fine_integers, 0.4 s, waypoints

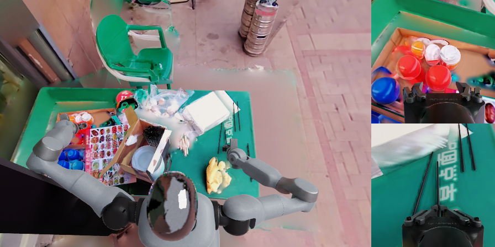R 482 -278 13, 57 3 -82, 6 -100 1, 5. L 533 683 109, 45 21 -87, 42 -91 0, 74. Camera -83 -46 1417, 45 3 -89, 4 -100 -1
48198,-27835,1346,-29850,-896,-9364,543,53257,68296,10925,-28661,-6307,-7666,7378

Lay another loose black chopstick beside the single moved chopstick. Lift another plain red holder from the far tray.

48260,-27742,1146,-29792,-884,-9355,1758,53250,68312,10920,-28665,-6298,-7658,7402
